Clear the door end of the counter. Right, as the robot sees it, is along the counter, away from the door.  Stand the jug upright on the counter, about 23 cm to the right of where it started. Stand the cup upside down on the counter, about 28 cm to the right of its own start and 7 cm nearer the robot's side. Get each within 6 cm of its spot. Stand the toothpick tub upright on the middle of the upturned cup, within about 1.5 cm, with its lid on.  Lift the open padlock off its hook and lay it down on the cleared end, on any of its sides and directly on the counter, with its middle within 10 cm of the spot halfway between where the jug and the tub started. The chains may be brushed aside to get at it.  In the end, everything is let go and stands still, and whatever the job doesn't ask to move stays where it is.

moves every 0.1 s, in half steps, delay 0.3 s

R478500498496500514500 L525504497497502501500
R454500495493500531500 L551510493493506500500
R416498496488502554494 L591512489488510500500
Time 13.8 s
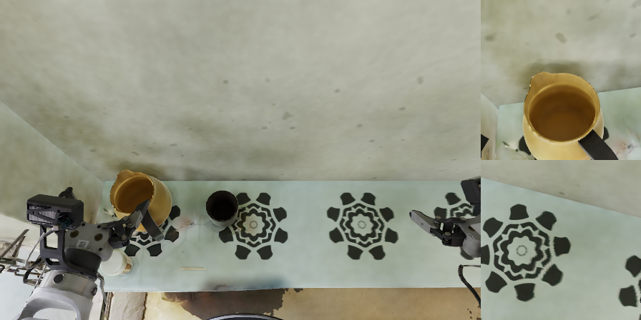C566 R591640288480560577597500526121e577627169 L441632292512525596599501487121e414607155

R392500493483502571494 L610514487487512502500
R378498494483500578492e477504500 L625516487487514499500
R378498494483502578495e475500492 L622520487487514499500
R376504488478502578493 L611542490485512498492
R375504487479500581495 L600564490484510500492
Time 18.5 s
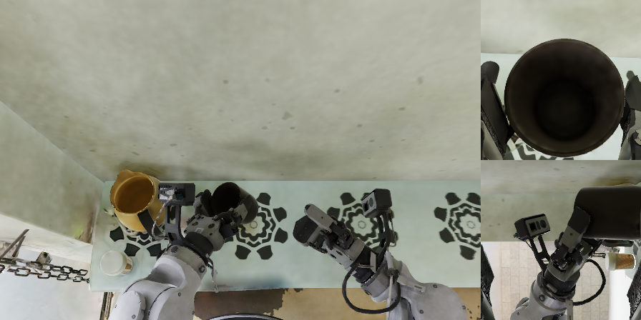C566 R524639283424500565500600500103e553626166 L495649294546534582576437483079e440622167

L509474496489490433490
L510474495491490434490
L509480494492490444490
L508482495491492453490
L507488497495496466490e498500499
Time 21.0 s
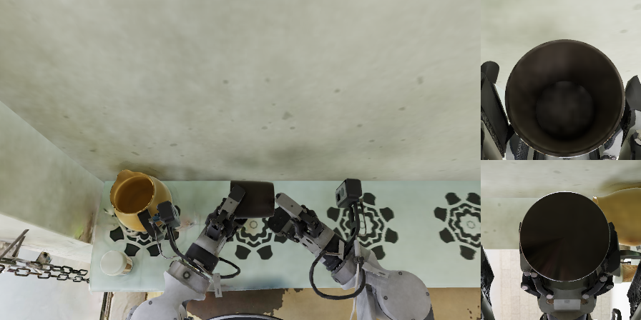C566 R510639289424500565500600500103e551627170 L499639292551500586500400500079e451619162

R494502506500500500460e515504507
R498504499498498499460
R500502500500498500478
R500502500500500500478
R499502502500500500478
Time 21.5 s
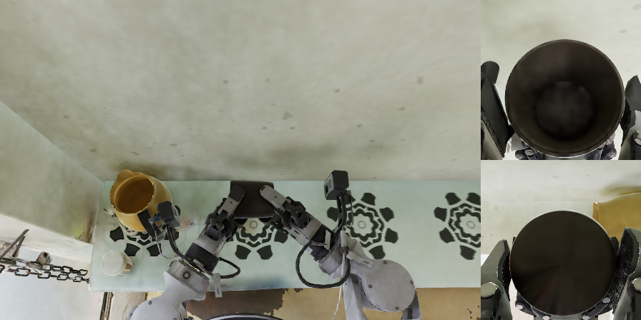C566 R507639292424500565500600501073e551628173 L499639292551500586500400500079e451619162

hold
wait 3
L502500501500500500529
L502500501500500500529
L502500501500500500524
R502496501 L500500500500500500507
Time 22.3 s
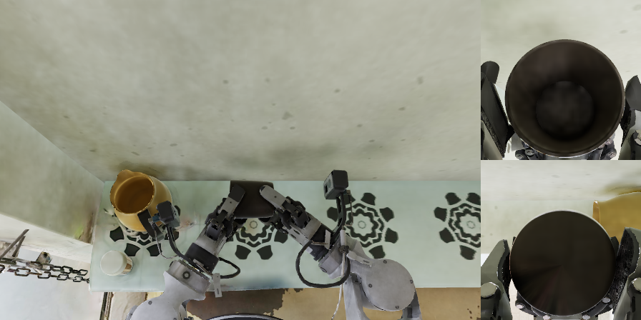C566 R507639292424500565500600500073e552628173 L499639292551500586500400500083e451619162

hold
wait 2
R523498500 L488498486
R548500498 L476496474
R578506495502496489490 L453496462501500510500
R594512491505492477490 L438494456504498521500
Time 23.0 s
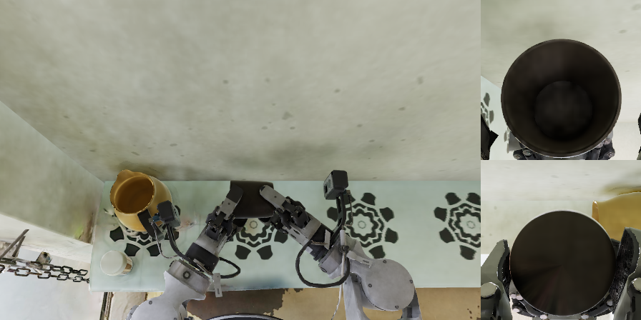C566 R508639292424500565500600501073e554629173 L499638291551499586500400499107e450618161

R584522488514488457490 L440492483507496542500
R562530482519484441490 L450494509510496557500
R551534477520480435490 L455484524516494563500
R552532476519478437490 L454484526516494563500
R553534474518480436490 L452486525514496562500
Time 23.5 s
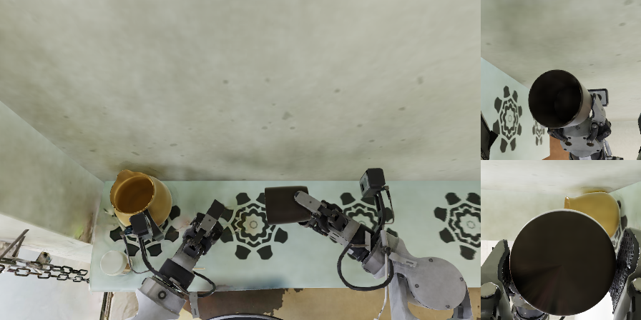C566 R526644289421516559527596509073e567629174 L487637286548509587527404495107e443614155

R552534476518480436490 L449490523513498564500
R551534474518478436490 L431502514511502563500
R551534474518478436490 L418514509509506559500
R549534473519478437490 L405524506504506559507
R549534473518480439490 L405526503504506556507
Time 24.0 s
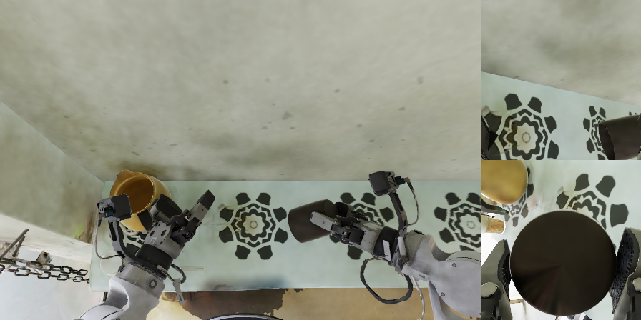C566 R541653284433554551573558535073e585626172 L472636292536525590578439485107e433615157

R547534472516480439490 L404526500505506554508
R545532471517480440490 L408530498502506555500e430474504
R532546477511484458490 L419528498500506547505e439474505
R520564482505490477490 L433522499501506538500
R513560489499496490490 L452518499501504526500
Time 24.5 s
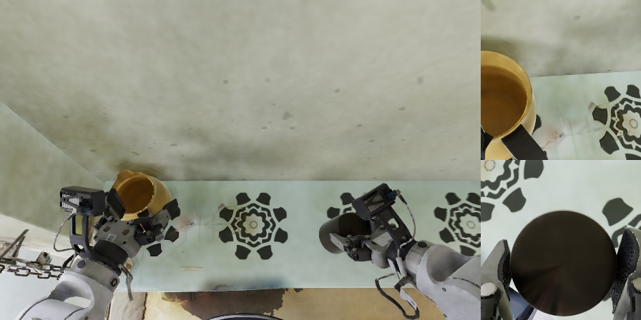C566 R554661279460574553584507554073e594621169 L449642292526537589596483479117e418611158

R508548491 L466512498500502519500
R503524495 L482508499501500510500
R502512497e491502495 L491504499
R499504497e491502495 L497504498
R501504498 L498502499
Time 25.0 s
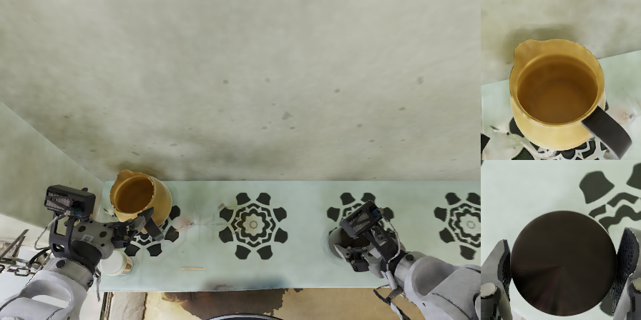C566 R556671277464577553582500557073e596619167 L440645292522540589597500476119e411608159

R503502499
R504502498
hold
hold
hold
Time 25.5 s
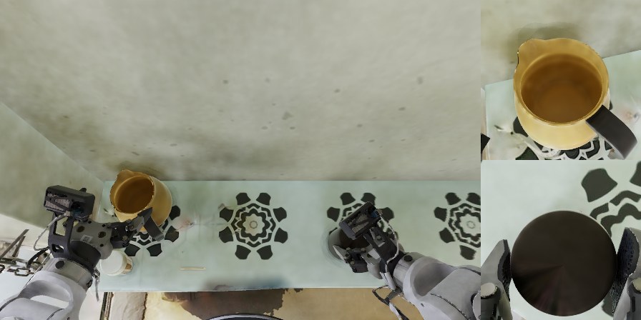C566 R556671277464577553582500557073e595619167 L440645292521540589597500477119e411608159

hold
R500506500
R500510500
R498512499
R498510499
R498510499
R498512499
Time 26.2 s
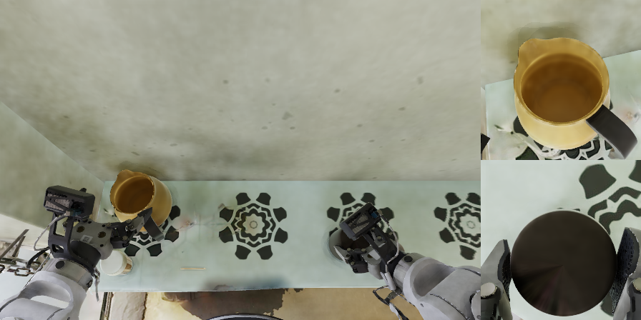C566 R556673277464577553583500556073e595619167 L440645292521540589597500477119e411608159

R496512500
R500500500
R500500500500500500490
R500498500
hold
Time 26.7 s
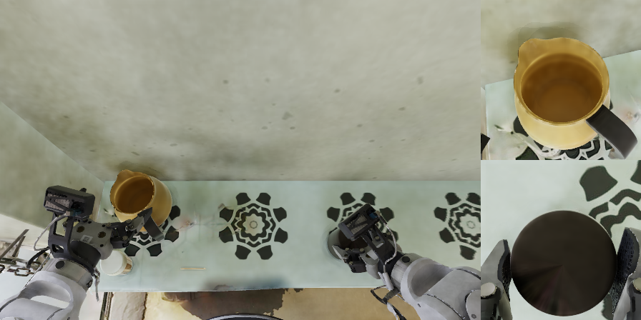C566 R556674277464576553582500557073e595619167 L440645292521540589597500477119e411608159

hold
hold
R498500499500500500528 L502512513487500502500
R498500499500500500528 L505522526476500504500
R508480486504498505523 L509524543477502507500
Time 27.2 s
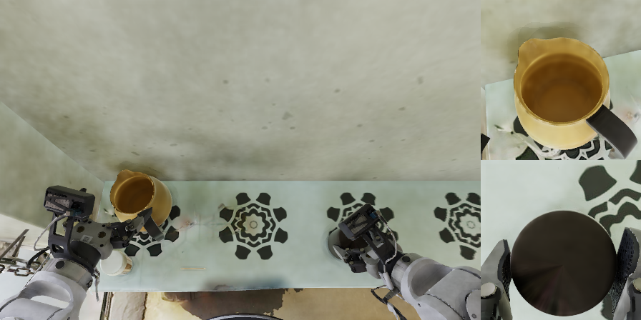C566 R556674277464576554583500556075e595618165 L440646292521543588597500477119e410610162

R517462473511494509506 L511532547477502507500
R538440457520488517500 L509540538486500503500
R551428442525486524500 L509538531
R572434443527484525509 L506538518
R577444451527482528509 L505530515
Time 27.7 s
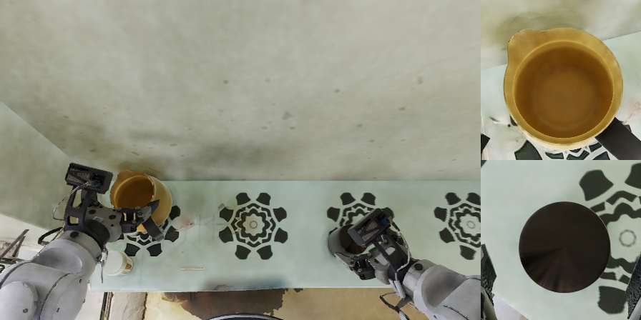C566 R558665274454567558579501561099e597613160 L441654300519559579597501477119e409615172

R584450457528482531512 L504516509501500498460
R584450457528482531507e544456501 L502504504501500498460
R580452464526486530509e577436519 L503496502500500500470
R571456459526480527506 L503496502500500500472
R556470466518484520506 L503496502501502498472
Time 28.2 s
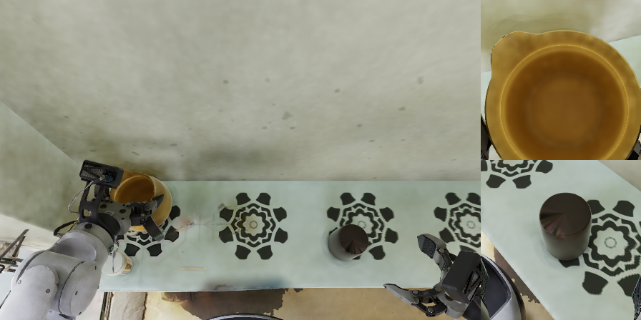C566 R574647263429532563567502574113e603599151 L442661302518559579597500477107e410618176

R542478476512488514500e555458533 L503496502501502498472
R522494490504494505500e538466523 L499498502
R504508493 L498498503
R499506497
R501504498
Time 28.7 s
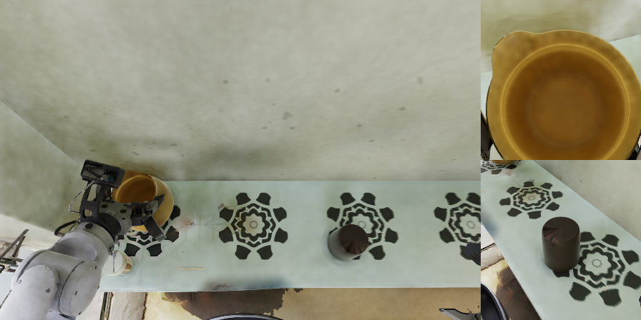C566 R586638256419510558558500581120e615590156 L442661302519559578597500476107e410618176

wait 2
L500474500
L501450498
L540444499
L579458494502504501490
L616476490501510498490
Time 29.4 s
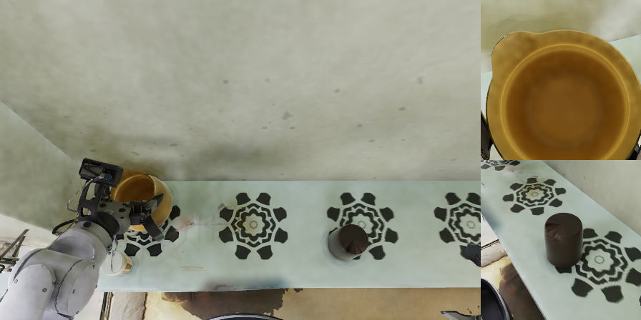C566 R586639256419511557558500582120e616588157 L443655302518559578597500477107e411619177

L622488492502510497490
L628496489499508497490
L628496489499508497490
L630496490501510498490
L627498491501510498490
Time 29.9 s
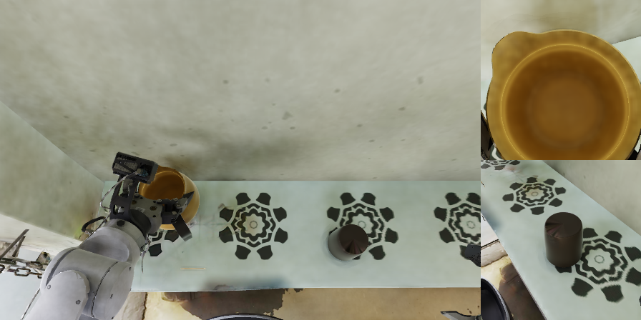C566 R586639256419511557558500582120e616588157 L466652300522560577596501472107e417622181

L624502488501508498490
L618506490499508497490
L578528491499506497490
L540546496
L511548497
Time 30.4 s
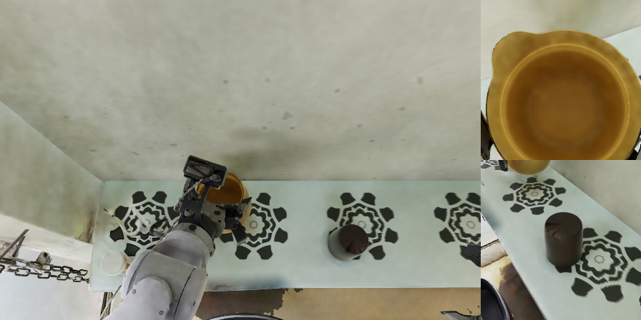C566 R586639256419511557558500582120e616588157 L497653298528559576594500465107e430627187

L508534495
L504514498
L502504497
hold
hold
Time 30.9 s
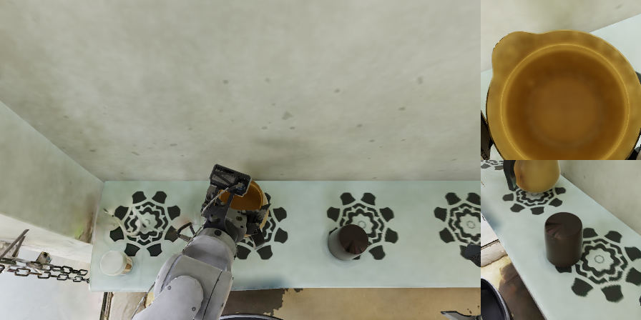C566 R586639256419511557558500582120e616588157 L500661298528559576594500465107e433628187

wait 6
L502500501500500500515
L502500501500500500515
L500500500500500500513
hold
hold
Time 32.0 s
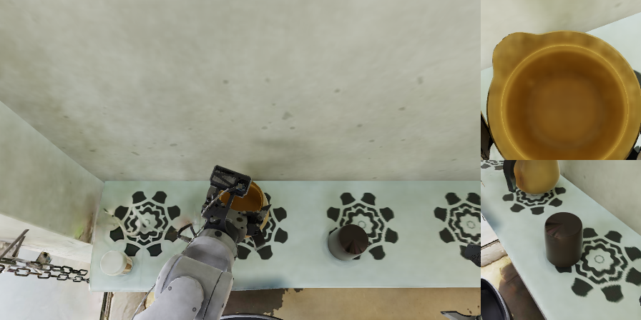C566 R586639256419511557558500582120e616588157 L500660298529559576594500465117e433628187

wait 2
L497478493
L496452488
L476424474504500498500
L456414461507500497500
L417448448511500497500
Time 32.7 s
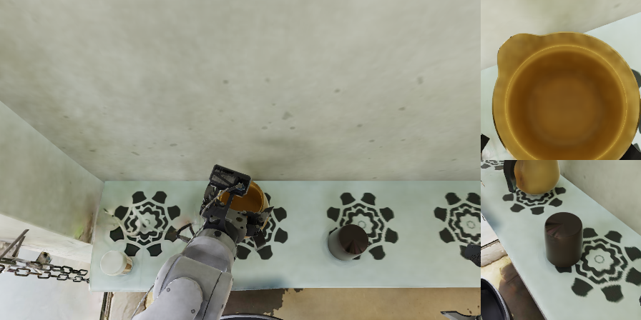C566 R586639256419511557558500582120e616588157 L500656297528559576594500465120e430627184

L393484438516500496500
L377512428516500496500
L377512428515500495500
L375516429514500497500
L376516427513500498500
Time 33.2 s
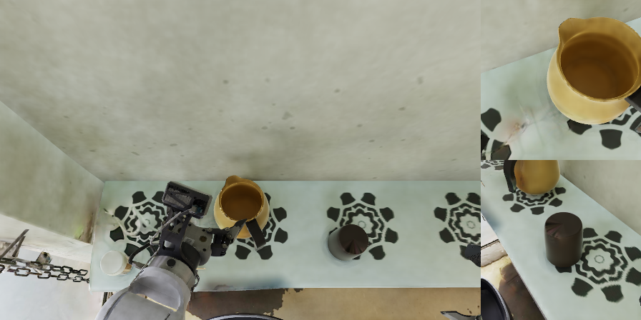C566 R586639256419511557558500582120e616588157 L480644285532546583594499465120e415615169

L377528425507498500494
L379538426504498500494
L384554430498500503482
L387566432491500506485
L405564445489500507479
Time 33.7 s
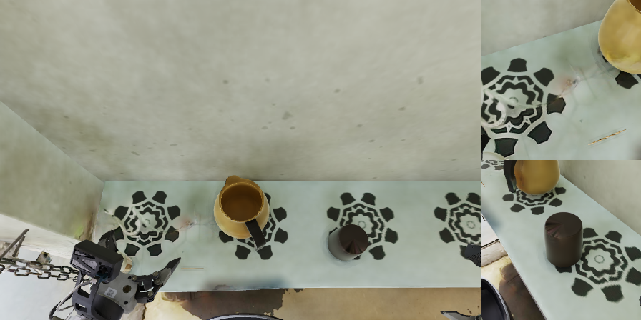C566 R586639256419511557558500582120e616588157 L448648266533534588594499465113e398587151

L420558454490498505487
L445538467493498503488
L461528476493500503494
L481512489
L493504496
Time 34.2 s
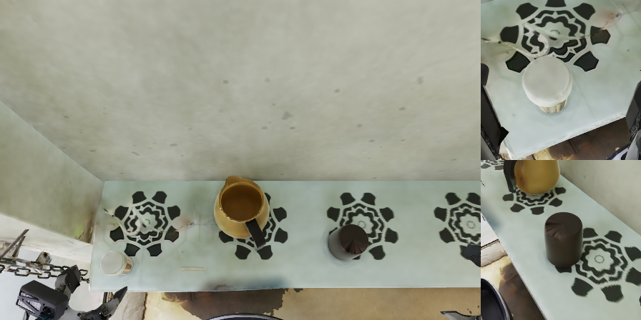C566 R586639256419511557558500582120e616588157 L430660255532541586594500465089e395577149

L498500499
hold
L502522508
L505542515
L508564529500500500495
L509576538500500500495
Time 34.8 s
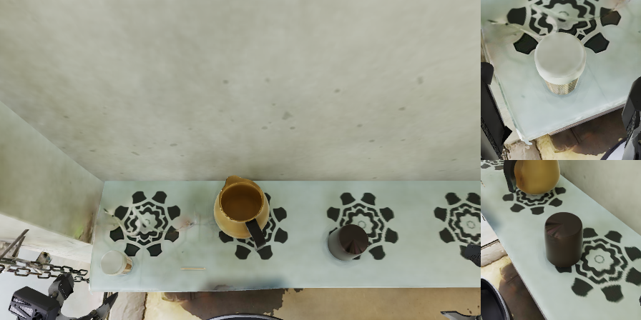C566 R586639256419511557558500582120e616588157 L428664255532542585594500465085e395580151

L514562543
L515544544
L515528537
L511522528
L508512514501500498460
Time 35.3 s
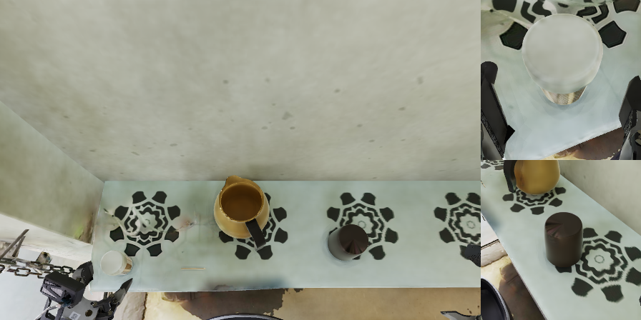C566 R586639256419511557558500582120e616588157 L430679264532543585594500465081e397592156

L504506505500500500460
L502502501500500500464
L500502500500500500482
L500502500500500500483
L500502500500500500483
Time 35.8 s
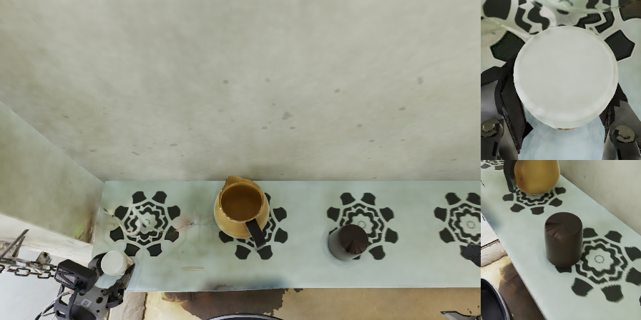C566 R586639256419511557558500582120e616588157 L431681266532542585594500465051e398597158

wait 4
L504478498
L505454499
L523420512500504500490
L540406519500510500490
L566398533504518498490
L580404541503522499490
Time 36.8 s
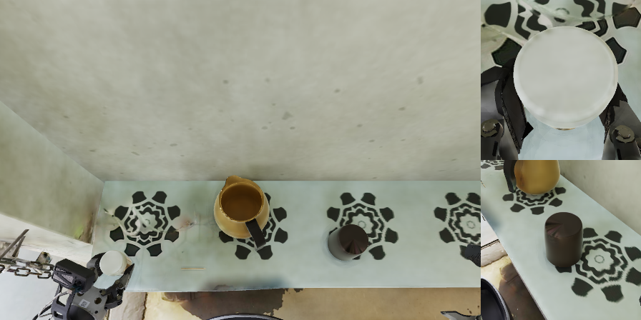C566 R586639256419511557558500582120e616588157 L433674266532544584593500464051e396594158

L592406544503526499490
L599406546505526499490
L607418539505526499490
L619428532504526498490
L628446521504524498490
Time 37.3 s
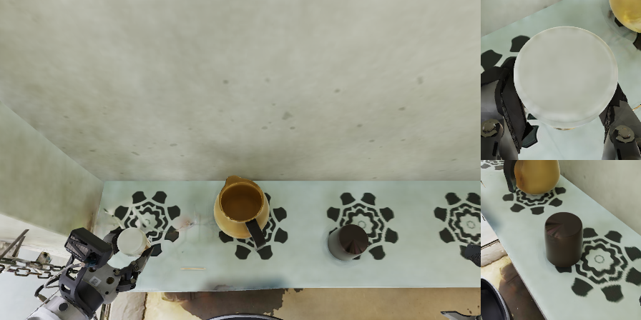C566 R586639256419511557558500582120e616588157 L453652275547544576585500447051e392592163

L633458513504522498490
L635474505502520497490
L637478501502520497490
L637486498502518497490
L638488497502518497490
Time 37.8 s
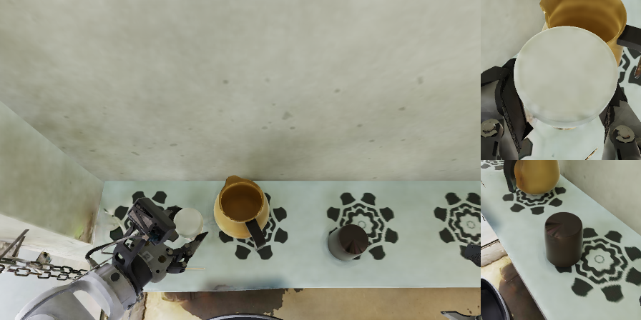C566 R586639256419511557558500582120e616588157 L484642279562544566573500431051e396606176

L636492496502518497490
L636490496502518497490
L634492495501518498490
L634490495501520498490
L629500496501518498490
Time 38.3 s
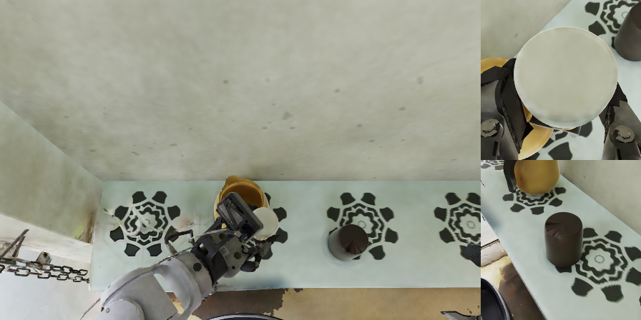C566 R586639256419511557558500582120e616588157 L520642278572543554560500420051e416623191

L623510497501514498490
L603534497500510500490
L588548497501506498490
L567562498
L555564498
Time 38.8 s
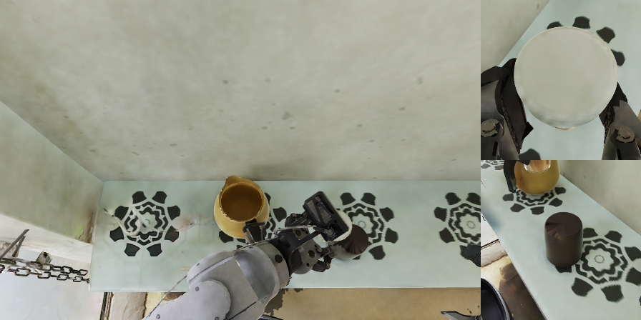C566 R586639256419511557558500582120e616588157 L550646277579542545550500413051e435629201

L537548501
L528532500
L514510504
L503502502
L501494503
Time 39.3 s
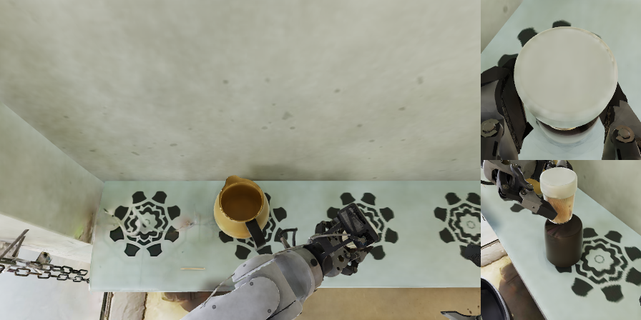C566 R586639256419511557558500582120e616588157 L560659276579542544549500413051e444630204

L499496502
L499496502
L499496502
L499496502
hold
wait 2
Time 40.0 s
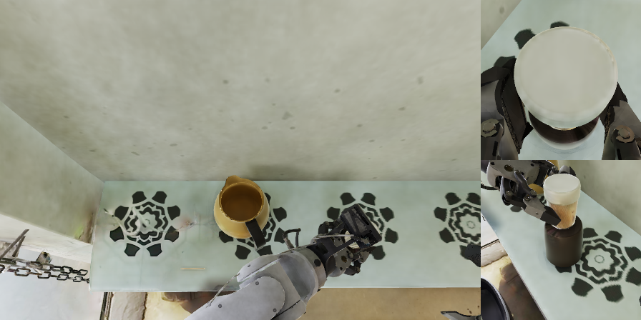C566 R586639256419511557558500582120e616588157 L561659276579542545549500413051e445629204

hold
L497506501
L495512501
L495516501
L497516501
L498512499
L499512497
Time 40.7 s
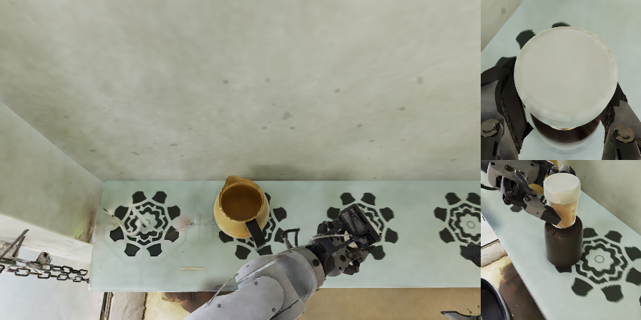C566 R586639256419511557558500582120e616588157 L560660277579542545549500413050e444630204

L499514497
L498518499
L500500500500500500490
hold
hold
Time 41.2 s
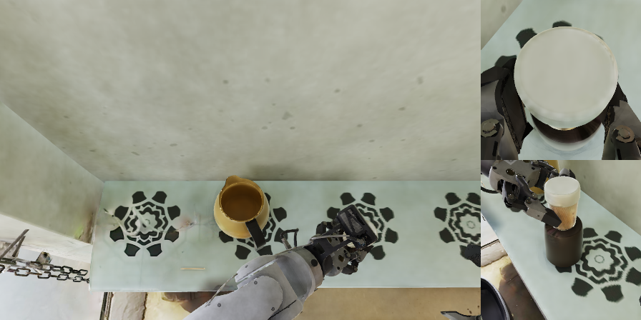C566 R586639256419511557558500582120e616588157 L560660277580540545549500413050e444630204

hold
hold
L500502500500500500530
L500502500500500500530
L500502500500500500524
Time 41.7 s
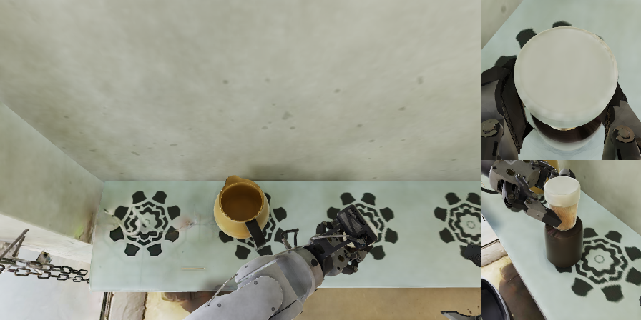C566 R586639256419511557558500582120e616588157 L560660277579541545550500413050e444630204

L500502500500500500507
hold
hold
hold
L486480492
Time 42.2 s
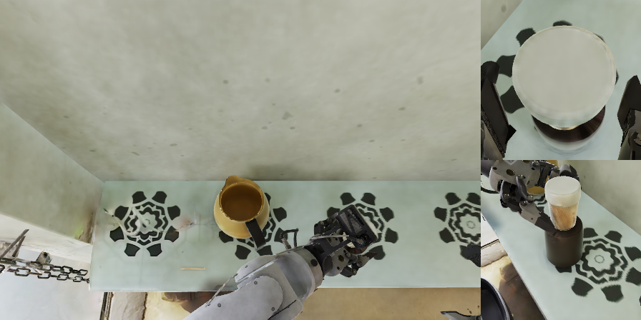C566 R586639256419511557558500582120e616588157 L560661277579541545550500413079e442629203

L473462483
L447436480
L425422478501498498500
L397434503503490495500
L382454522503486495500
L369472535503484495500
L368472537504484493500
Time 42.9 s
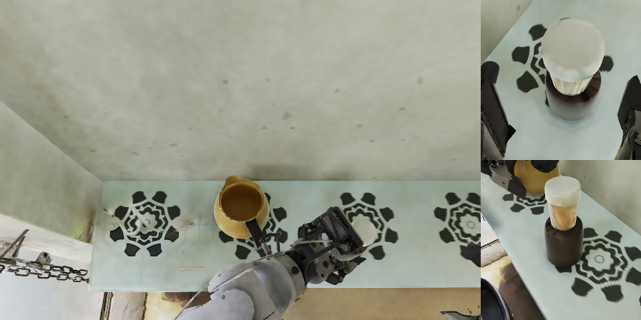C566 R586639256419511557558500582120e616588157 L545646273579539547552500414079e431628197

L362482527505482496500
L361486517505480496500
L362496496505478496500
L360500483507478497500
L364508467505478496500
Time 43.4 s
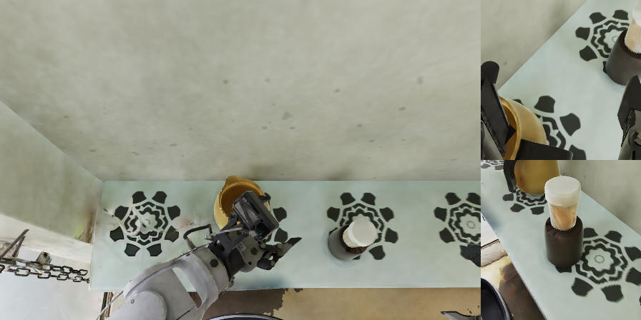C566 R586639256419511557558500582120e616588157 L508640281571532562566500425079e409618183

L364512462506476494500
L367516457505478496500
L366518454505478496500
L365518456505476496500
L364522455504476498500
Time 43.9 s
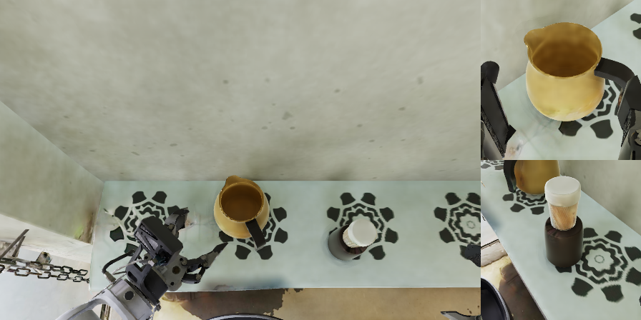C566 R586639256419511557558500582120e616588157 L474641274559522578580501439079e394598166

L365520456504478498500
L365522456504478498500
L366526454504478498492
L366530454504478498492
L366532454505480499485
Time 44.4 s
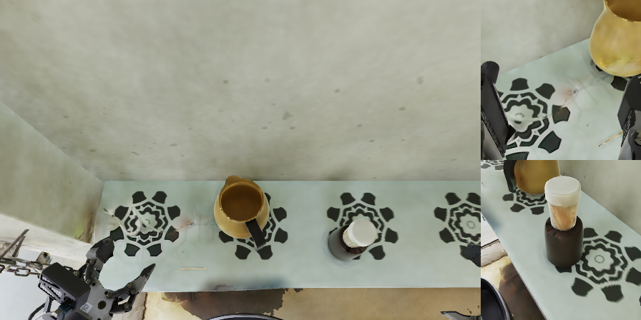C566 R586639256419511557558500582120e616588157 L441644264543515589590500456079e391581155

L366534454505482499490
L369538454505482499482
L369540454504482500487
L373538456504484500481
L373536458505484499487
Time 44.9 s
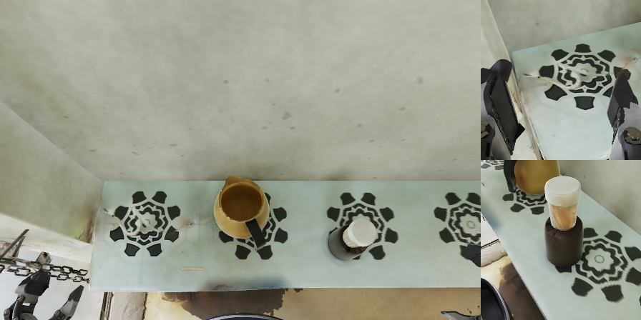C566 R586639256419511557558500582120e616588157 L412650253531509595595500469060e393578151

L391534464505486499485
L409530468504488500491
L440522480502492501491
L461516488500494500495
L484506495
